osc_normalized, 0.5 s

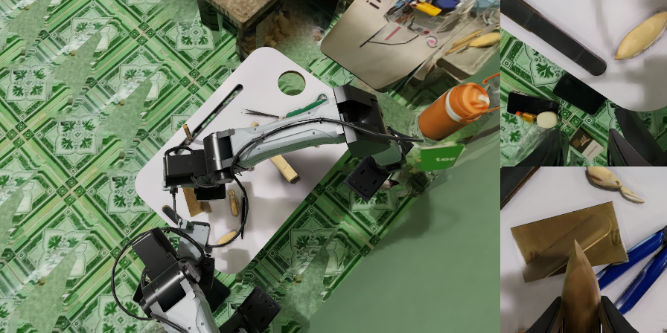R 293 83 68, 16 18 -97, 73 -68 -1, 24. L 180 229 88, 8 -12 -99, -81 -58 0, 32. Camera 104 130 878, 17 -19 -97, -75 -67 0

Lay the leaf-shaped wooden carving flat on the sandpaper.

[-0.071, 0.144, -0.161, -0.026, 0.032, 0.086, 0.57, -0.061, 0.041, 0.029, -0.002, -0.020, -0.279, 0.35]
